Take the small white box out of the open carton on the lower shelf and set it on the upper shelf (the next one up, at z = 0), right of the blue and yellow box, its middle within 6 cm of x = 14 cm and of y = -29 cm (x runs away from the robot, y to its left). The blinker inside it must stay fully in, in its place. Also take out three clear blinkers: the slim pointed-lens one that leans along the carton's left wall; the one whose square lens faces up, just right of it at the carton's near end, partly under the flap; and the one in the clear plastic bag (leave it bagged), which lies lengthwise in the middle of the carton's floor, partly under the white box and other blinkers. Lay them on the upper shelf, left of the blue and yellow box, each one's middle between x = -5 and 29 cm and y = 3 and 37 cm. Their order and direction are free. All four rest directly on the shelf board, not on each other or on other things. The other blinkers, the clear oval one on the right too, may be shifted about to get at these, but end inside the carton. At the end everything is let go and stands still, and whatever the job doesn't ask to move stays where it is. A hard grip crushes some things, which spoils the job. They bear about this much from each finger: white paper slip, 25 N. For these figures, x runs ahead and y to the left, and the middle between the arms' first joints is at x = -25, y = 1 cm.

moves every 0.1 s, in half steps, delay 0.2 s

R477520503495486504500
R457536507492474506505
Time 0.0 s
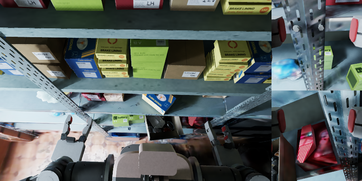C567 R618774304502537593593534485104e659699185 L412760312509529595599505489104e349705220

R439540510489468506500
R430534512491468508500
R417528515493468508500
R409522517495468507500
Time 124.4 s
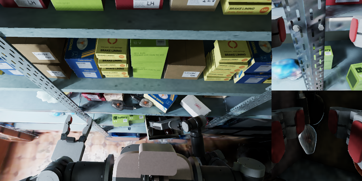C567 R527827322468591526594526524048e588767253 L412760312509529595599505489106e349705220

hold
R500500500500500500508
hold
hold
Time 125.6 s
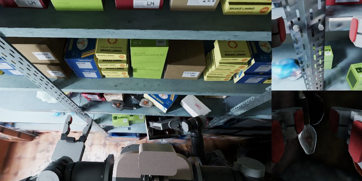C567 R527827322468591526594526524044e588767253 L412760312509529595599505489106e349705220

R500500500500500500507
R500500500500500500505
hold
hold
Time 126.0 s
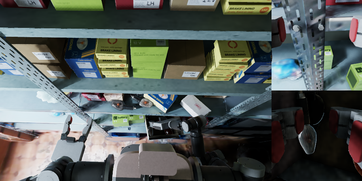C567 R527827322468591526594526524043e588767253 L412760312509529595599505489106e349705220

R500500500500500500508
hold
hold
hold
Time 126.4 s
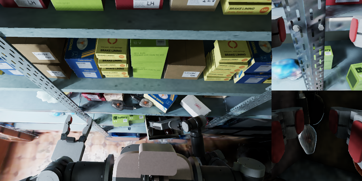C567 R527827322468591526594526524041e588767253 L412760312509529595599505489106e349705220

R500500500500500500507
hold
hold
hold
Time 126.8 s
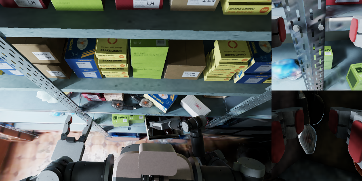C567 R527827322468591526594526524041e588767253 L412760312509529595599505489106e349705220

R500500500500500500509
hold
hold
R500500500500500500505
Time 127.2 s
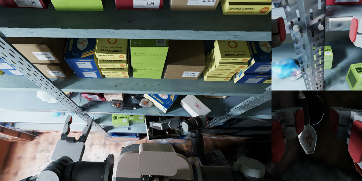C567 R527827322468591526594526524040e588767253 L412760312509529595599505489106e349705220

R500500500500500500506
R499502498500500500508
R499504498500500500509
R500504497
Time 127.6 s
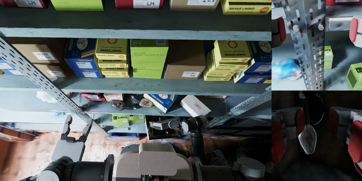C567 R527827321468591526594526524054e588767253 L412760312509529595599505489106e349705220

R500504497
R499506498501500502509
R499506498
R500506497
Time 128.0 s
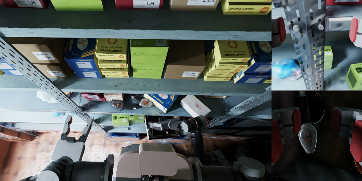C567 R527828321467591526593527524055e588767252 L412760312509529595599505489106e349705220

R500504500500500500505
R502504499500500500514
R500504497502500499508
R499504498
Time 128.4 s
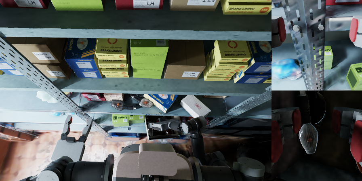C567 R527829321467591526593527524061e588767251 L412760312509529595599505489106e349705220

R499504498501498502509
R500504497
R500506497
R499506498500500500506
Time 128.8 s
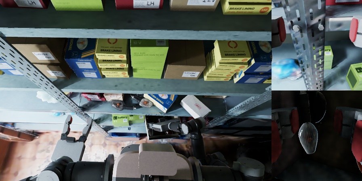C567 R527830320467591527593527525058e589768250 L412760312509529595599505489106e349705220

R502504499
R500504500500500500507
R499504498500500500510
R499504498
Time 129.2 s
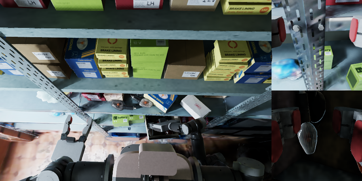C567 R527830320467590527593527525070e589768249 L412760312509529595599505489106e349705220

R500506497
R500504497501500502506
R499504498
R499506498
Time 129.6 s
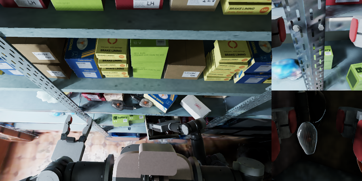C567 R527832320466590527593527524067e590768248 L412760312509529595599505489106e349705220

R499506498500500500508
R500504497
R500504497
R499506498500500500506
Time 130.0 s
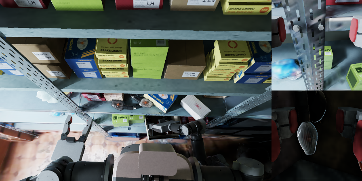C567 R526832320466590528593527524065e590769247 L412760312509529595599505489106e349705220

R499506498
R499504498
R500504500
R500504500
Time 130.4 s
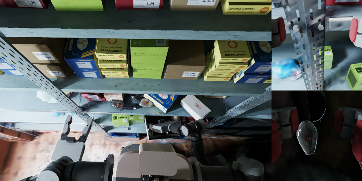C567 R526833319466590528593527524069e590769246 L412760312509529595599505489106e349705220

R499504498
R499504498
R499506498500498500505
R499504498
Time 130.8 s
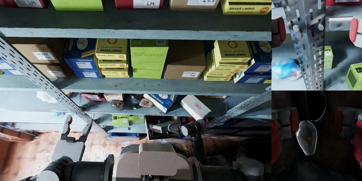C567 R526834319466590528593527524071e590769246 L412760312509529595599505489106e349705220

R500504500
R500506500500500500505
R500506497
R500504497
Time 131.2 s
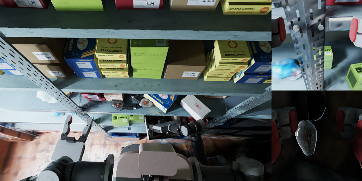C567 R526835319466590528593527525070e591769246 L412760312509529595599505489106e349705220

R500502500
R500504500500500500505
R500506500
R500504500
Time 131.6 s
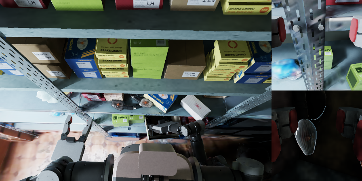C567 R526835319466590528593527525068e591769245 L412760312509529595599505489106e349705220

hold
R500504500
R500506500
R499506498500500500505
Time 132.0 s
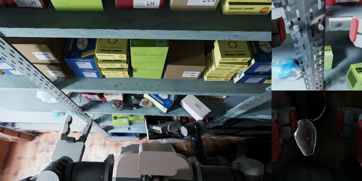C567 R526836319466590528593527525067e591769245 L412760312509529595599505489106e349705220

hold
R500504500
R500506500
R500506500
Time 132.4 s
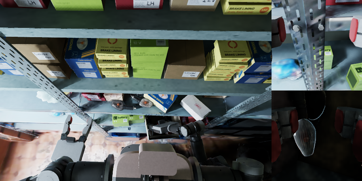C567 R526837319466590528593527525069e591770245 L412760312509529595599505489106e349705220

R500500500
R500500500
R499500498
R502498499
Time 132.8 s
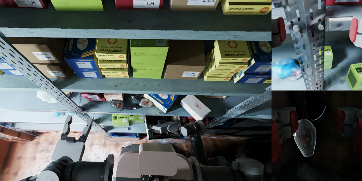C567 R525837319465590528593528525068e591770245 L412760312509529595599505489106e349705220

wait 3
R502502499
R502504499
R502504499
R503502500
R500500500
R500500500
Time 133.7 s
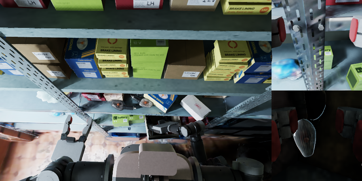C567 R526837319465590528593528525068e592770244 L412760312509529595599505489106e349705220

R502498499
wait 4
R504500502
R507502502502500499500
R508504501503500497500
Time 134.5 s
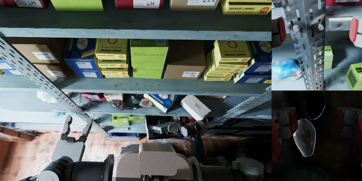C567 R526837319465590528593528525069e592770244 L412760312509529595599505489106e349705220

R508502501
R510500500503498497500
R511500501
R506500501
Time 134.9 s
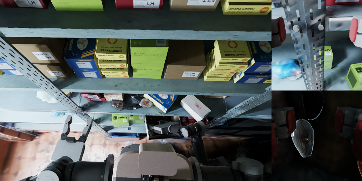C567 R528837320466589530593526526069e593770243 L412760312509529595599505489106e349705220

R506500501
R508500501500500497500
R508502501
R506500501
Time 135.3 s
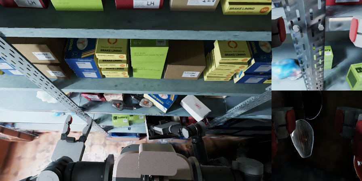C567 R529837320467590530593525527069e594771243 L412760312509529595599505489106e349705220

R507500499
R507500499502500499500
R506500501
R506500501
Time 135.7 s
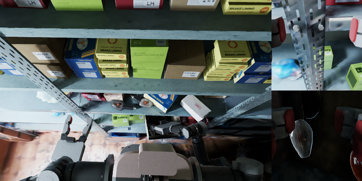C567 R530837320468590531593524527069e594771243 L412760312509529595599505489106e349705220

R506500501500500497500
R506502501
R506500501
R506498501
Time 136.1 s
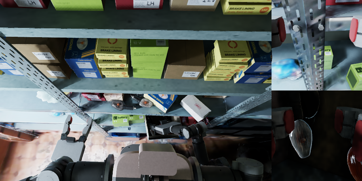C567 R531837320469590531594523527068e594771243 L412760312509529595599505489106e349705220

R504500499
R504500499
R506500501500500497500
R506502501
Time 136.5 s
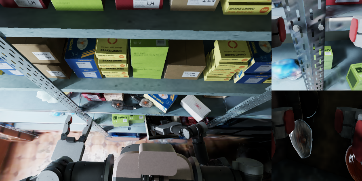C567 R532837320469590531594523527069e594771243 L412760312509529595599505489106e349705220

R503500500
hold
hold
hold
